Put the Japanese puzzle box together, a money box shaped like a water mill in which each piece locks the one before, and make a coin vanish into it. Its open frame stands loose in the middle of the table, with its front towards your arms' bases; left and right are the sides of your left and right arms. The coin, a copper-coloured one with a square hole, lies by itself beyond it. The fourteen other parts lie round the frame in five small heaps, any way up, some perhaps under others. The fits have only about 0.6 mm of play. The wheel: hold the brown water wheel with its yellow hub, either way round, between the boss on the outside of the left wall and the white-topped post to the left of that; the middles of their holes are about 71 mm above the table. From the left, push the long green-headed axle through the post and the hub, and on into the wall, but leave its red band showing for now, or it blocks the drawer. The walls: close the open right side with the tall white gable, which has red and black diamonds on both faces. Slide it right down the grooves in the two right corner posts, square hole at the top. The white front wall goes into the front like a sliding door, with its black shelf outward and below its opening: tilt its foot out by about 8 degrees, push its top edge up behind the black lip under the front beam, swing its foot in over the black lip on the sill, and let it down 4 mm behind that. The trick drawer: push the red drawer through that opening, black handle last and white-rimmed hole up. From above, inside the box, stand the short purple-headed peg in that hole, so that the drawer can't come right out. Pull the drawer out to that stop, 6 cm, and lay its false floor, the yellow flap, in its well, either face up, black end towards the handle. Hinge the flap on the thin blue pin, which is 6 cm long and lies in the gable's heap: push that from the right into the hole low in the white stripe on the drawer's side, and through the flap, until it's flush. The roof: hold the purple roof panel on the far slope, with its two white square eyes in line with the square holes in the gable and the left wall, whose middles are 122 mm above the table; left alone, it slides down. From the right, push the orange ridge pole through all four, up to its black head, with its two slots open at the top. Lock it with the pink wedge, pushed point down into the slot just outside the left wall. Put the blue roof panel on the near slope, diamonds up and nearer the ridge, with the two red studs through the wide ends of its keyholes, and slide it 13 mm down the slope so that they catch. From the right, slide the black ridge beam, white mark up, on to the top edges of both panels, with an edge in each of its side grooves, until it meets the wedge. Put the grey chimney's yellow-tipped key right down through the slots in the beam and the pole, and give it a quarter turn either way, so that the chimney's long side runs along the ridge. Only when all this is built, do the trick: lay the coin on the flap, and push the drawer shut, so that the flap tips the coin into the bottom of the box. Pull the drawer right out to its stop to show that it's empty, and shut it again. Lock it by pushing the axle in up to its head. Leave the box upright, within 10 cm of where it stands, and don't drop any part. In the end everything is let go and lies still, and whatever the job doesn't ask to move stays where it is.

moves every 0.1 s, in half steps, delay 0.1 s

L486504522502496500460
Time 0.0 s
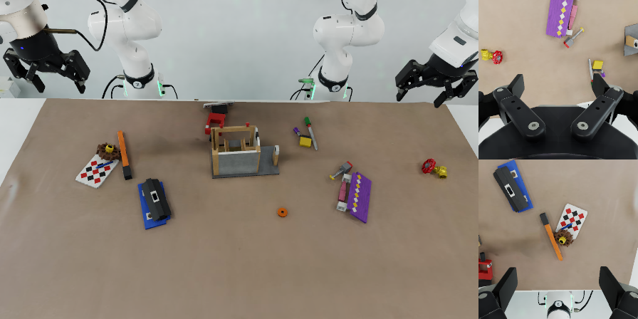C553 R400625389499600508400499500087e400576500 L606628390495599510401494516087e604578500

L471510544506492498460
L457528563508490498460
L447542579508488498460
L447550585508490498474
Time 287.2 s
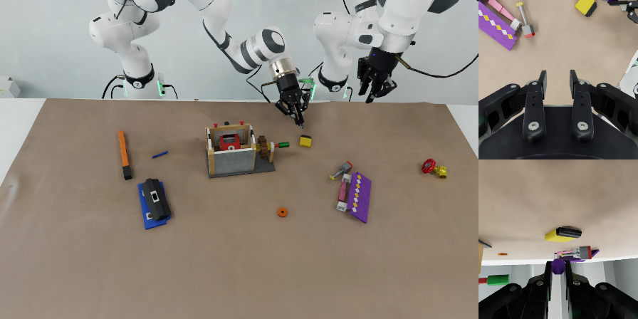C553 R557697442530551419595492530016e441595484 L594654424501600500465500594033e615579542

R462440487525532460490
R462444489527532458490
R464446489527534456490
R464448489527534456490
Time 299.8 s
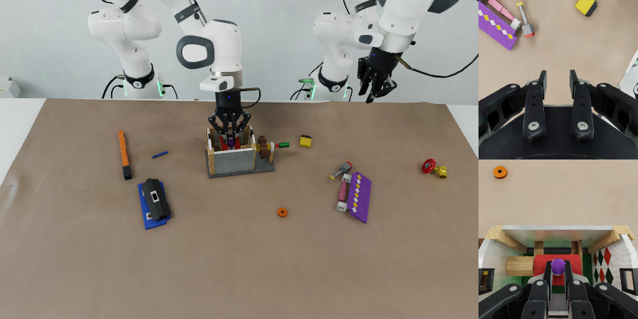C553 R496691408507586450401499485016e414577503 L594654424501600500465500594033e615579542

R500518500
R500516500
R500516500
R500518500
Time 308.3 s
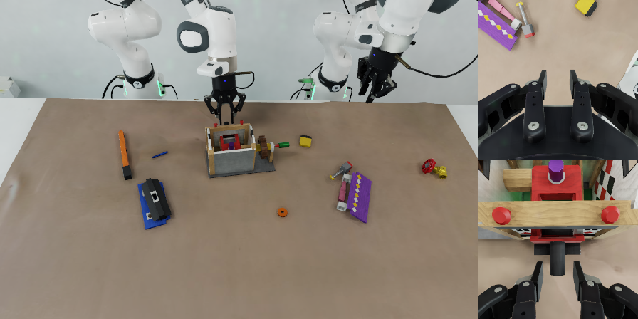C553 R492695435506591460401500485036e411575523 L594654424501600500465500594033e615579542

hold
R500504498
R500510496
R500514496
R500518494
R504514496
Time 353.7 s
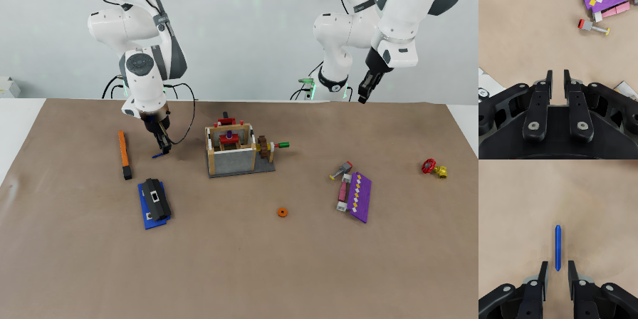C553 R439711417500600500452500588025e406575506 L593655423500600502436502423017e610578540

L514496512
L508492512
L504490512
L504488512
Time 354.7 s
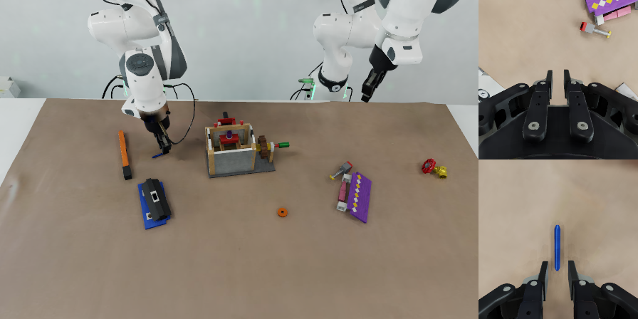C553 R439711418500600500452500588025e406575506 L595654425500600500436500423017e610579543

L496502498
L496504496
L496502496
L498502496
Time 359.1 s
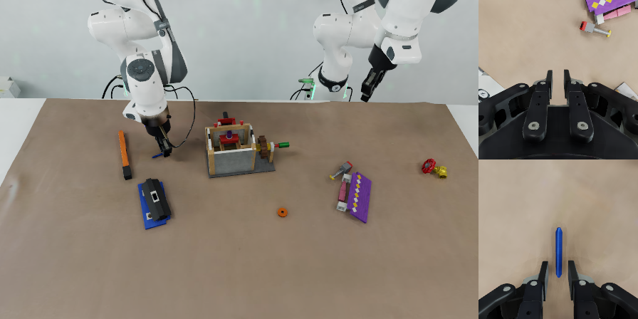C553 R439714417501600501452500588025e407576503 L594654425500600500436500423017e610579543

R498500500500500502476
R498500500500500502476
R498494502500500502493
R498494502500500502494
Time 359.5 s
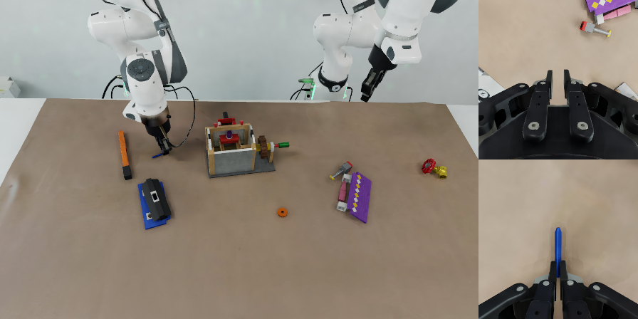C553 R439714417500600500452500588006e407576503 L594654425500600500436500423017e610579543

R498494502500500502494
R498494502
R498494502
R498494502
R500494502
R500494502
R500494502
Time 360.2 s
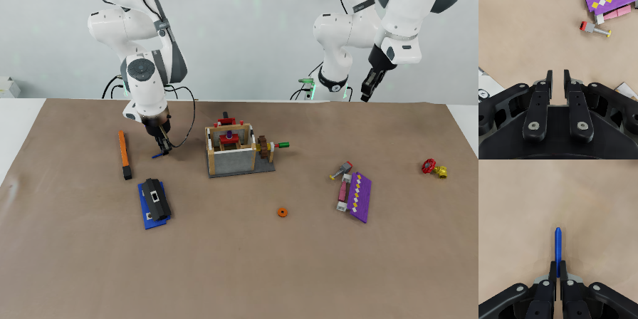C553 R439714417500600500452500587006e407576503 L594654425500600500436500423017e610579543

R500494502
R500494502
R500494502
R500494502
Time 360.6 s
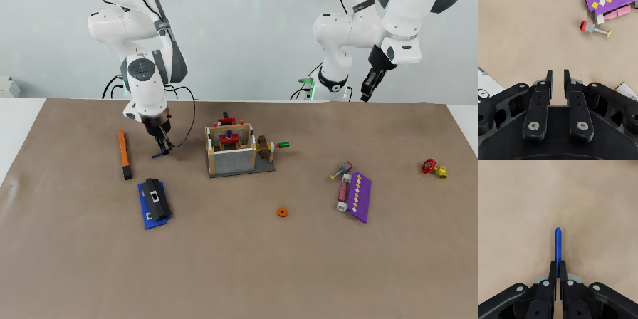C553 R439714417500600500452499588006e406576504 L594654425500600500436500423017e610579543

hold
hold
hold
hold
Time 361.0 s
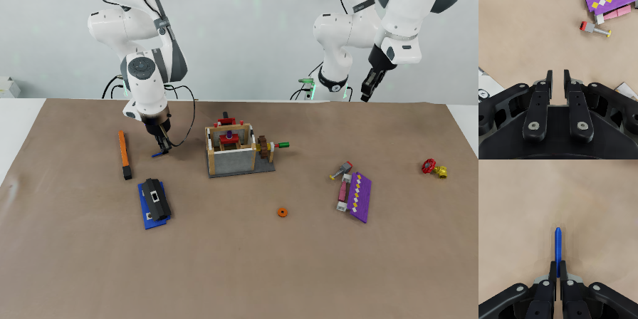C553 R439713418500600500452499588006e406575505 L594654425500600500436500423017e610579543

hold
R500490500
R500478500
R500458500
R500440498
R502416496
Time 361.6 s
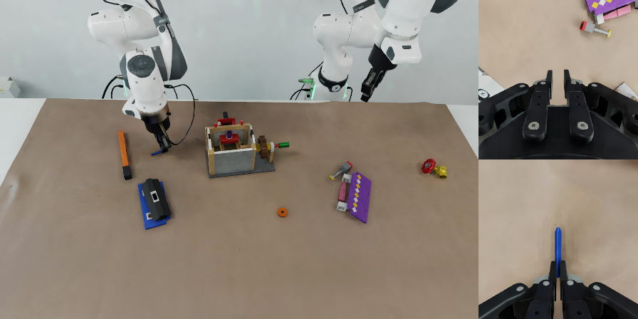C553 R439710418499600501452499588006e406575508 L594654425500600500436500423017e610579543

R502400496
R502394496
R504396496
R504428496
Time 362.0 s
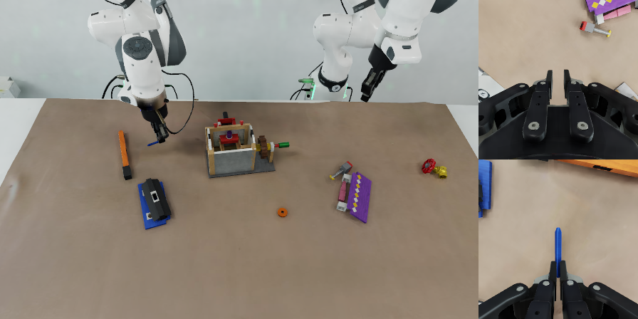C553 R439695418498600500452499588006e404574516 L594654425500600500436500423017e610579543

R504462496
R506488496
R506502496
R506506494
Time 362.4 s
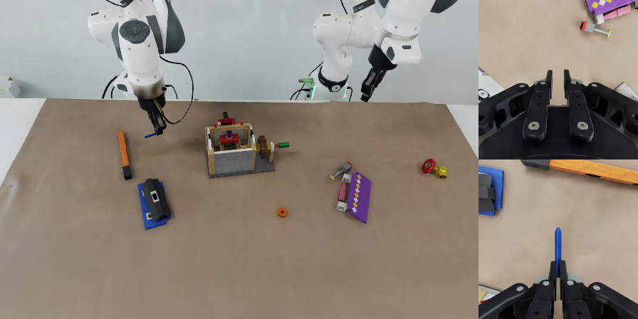C553 R438689418497600499452499588006e403574521 L594654425500600500436500423017e610579543

R506506494
R506506494
R506506494
R506506494
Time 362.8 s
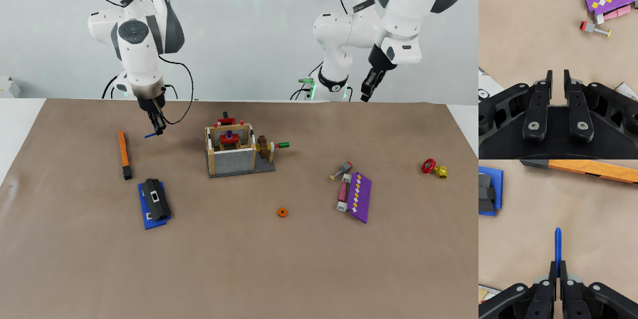C553 R438689418499600500453500588006e403574521 L594654425500600500436500423017e610579543

R506506494
R506504494
R504502494
R504500494
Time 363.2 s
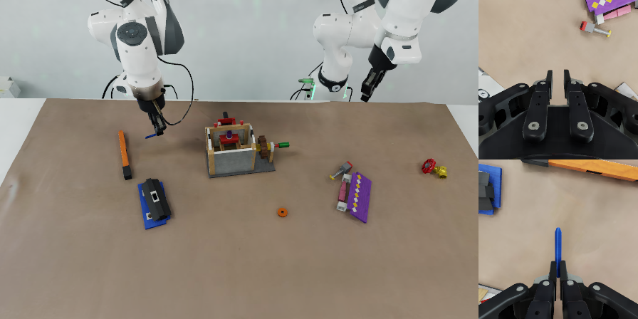C553 R439690418499600501452499588006e403574520 L594654425500600500436500423017e610579543

R502500496
hold
hold
hold
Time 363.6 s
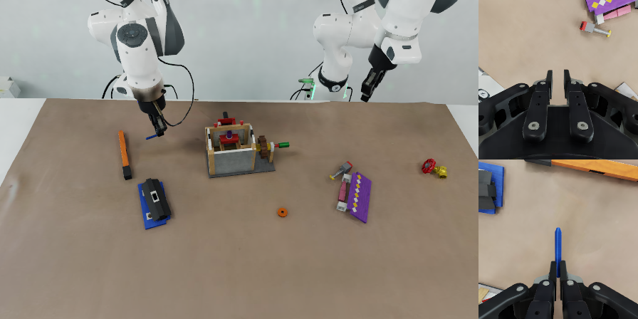C553 R439690417500600501452499588006e403574519 L594654425500600500436500423017e610579543

R500498500498496500495e500500504
R500494502496488502494e498500510
R500490502492476506495e494500518
R498482504488462510495e492500528
R494474506484446516495e485502542
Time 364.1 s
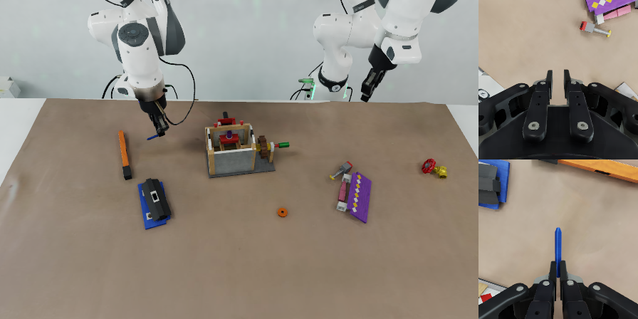C553 R441690417499600499444500583006e403574519 L594654425500600500436500423017e610579543

R490466508480432520495e479502556
R490456512476422522495e471504572
R492450518472410526495e463506585
R492446524470402530495e457510595
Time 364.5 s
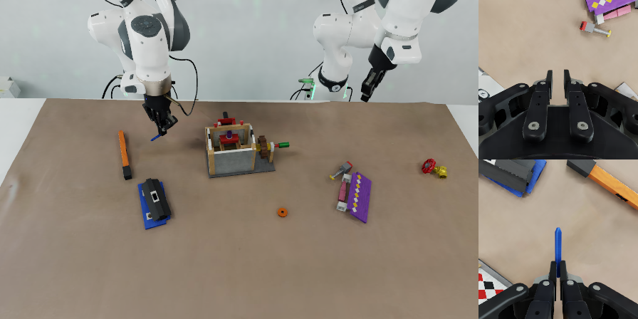C553 R443686415493599489417500555006e401574523 L594654425500600500436500423017e610579543

R496444528469394534495e448514601
R499442532469390536495e440518601
R503440532469386540495e434522599
R509440534469384542495e428526597
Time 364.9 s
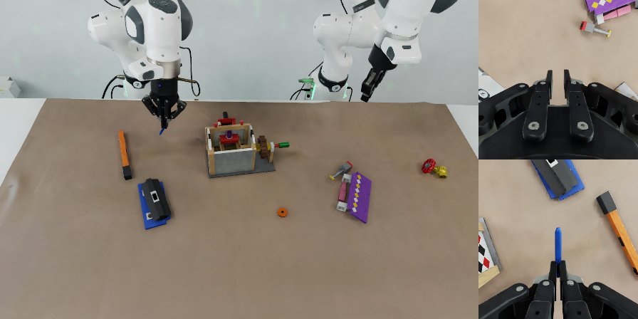C553 R446678417489595471401489502006e395575531 L594654425500600500436500423017e610579543

R513440538469382546495e423530593
R517440540467384547495e419536589
R519442542467388547495e415538583
R521446546467392549494e415542577
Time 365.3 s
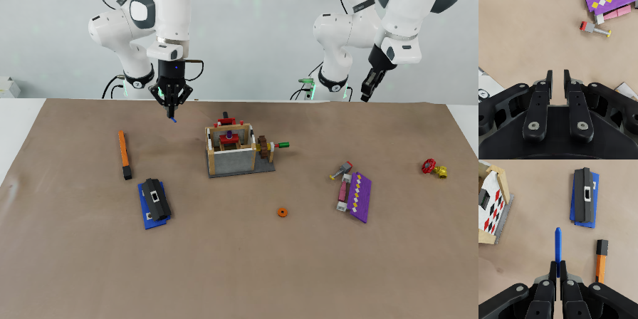C553 R452670419492587452422464448006e387578539 L594654425500600500436500423017e610579543

R521450548467398549495e415544571
R521454548467406547495e417546565
R519458548469414546495e419546557
R515464546469424542495e423546551
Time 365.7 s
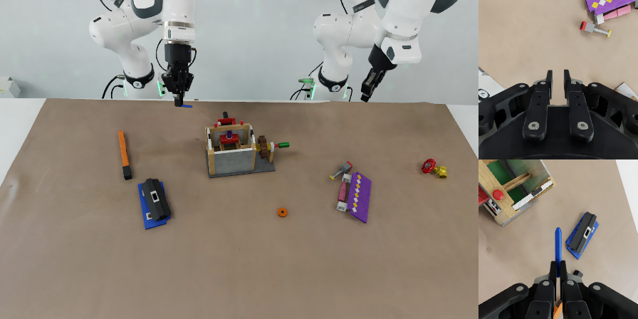C553 R458663424500578438468441426006e378581545 L594654425500600500436500423017e610579543

R511468544471434538495e429544545
R507474540474444532495e435542541
R501478534478456524495e445538537
R494484526484470516495e455534533
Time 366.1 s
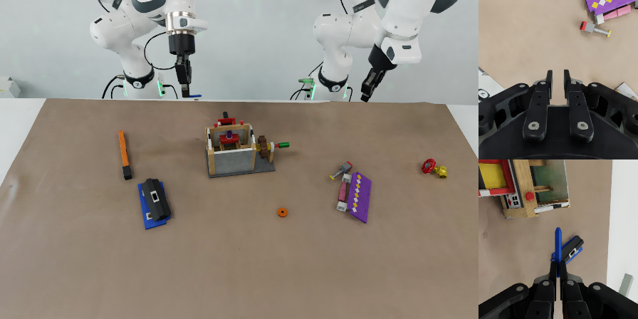C553 R463659429508572431502431427006e372584547 L594654425500600500436500423017e610579543

R486488518488484510495e466528529
R482490514490492506494
R482492510490496502495
R482494510492496502495
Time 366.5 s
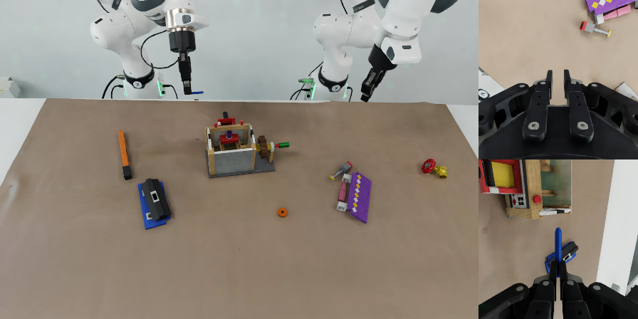C553 R463659430510572431508430429006e370586548 L594654425500600500436500423017e610579543

R482494510492498502495
R484492510492498500495
R488490508494500498495
R492490506
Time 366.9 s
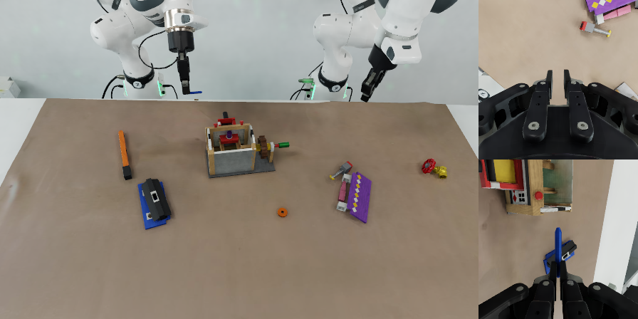C553 R462659431510570429510428431006e368587550 L594654425500600500436500423017e610579543

R496494502
hold
R502502496
R502502494
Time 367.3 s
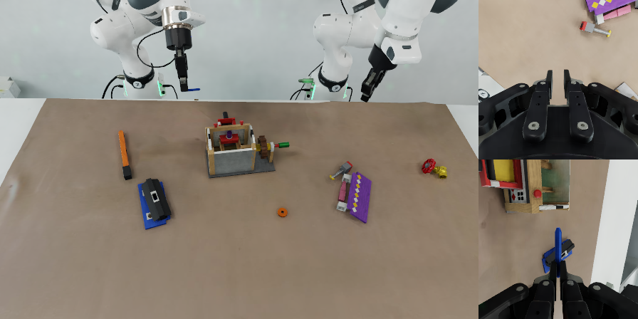C553 R461657432511569428510427432006e366589552 L594654425500600500436500423017e610579543

R504502494
R504502494
R504502494
R504502494
R504502494
R504502494
R504502494
R504502494
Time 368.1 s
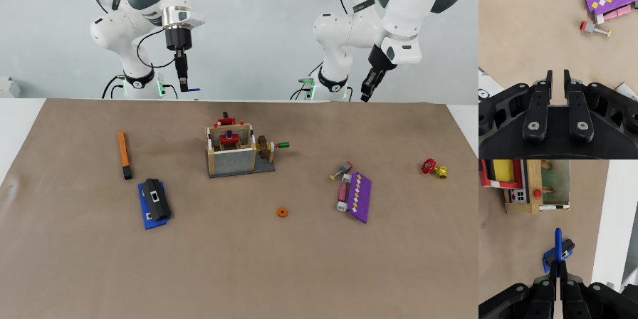C553 R461658432511569428509427432006e367589552 L594654425500600500436500423017e610579543

R502500494
R502498496
hold
hold
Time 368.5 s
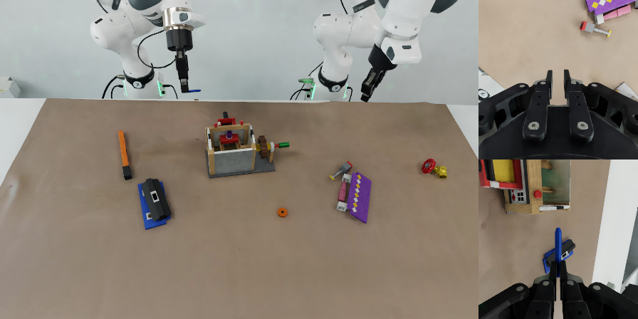C553 R461658431510569429509428431006e367588551 L594654425500600500436500423017e610579543

hold
R498524500
R498548500
R498578502
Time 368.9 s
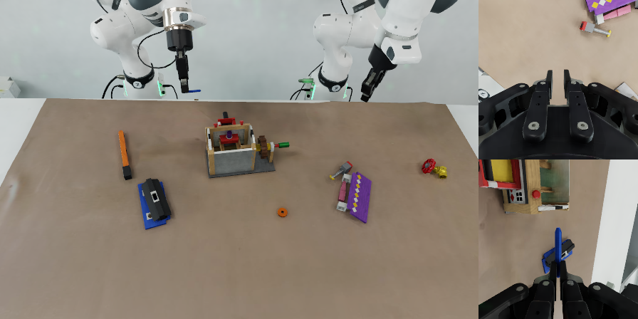C553 R461659431510568428509427432006e369587550 L594654425500600500436500423017e610579543

R498602506
R498604508
R498604508
R498602508e583466467
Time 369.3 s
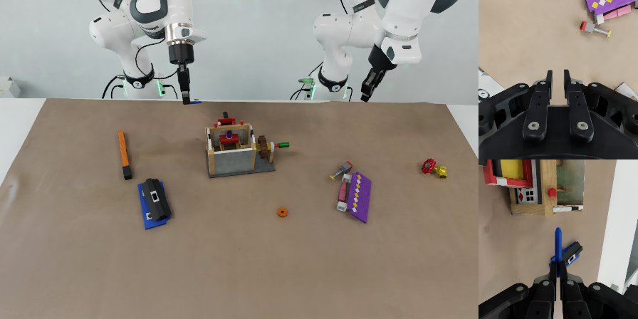C553 R461672430510568428509427432006e378583548 L594654425500600500436500423017e610579543

R498600508e581468457
R500602508
R502598508
R506584504
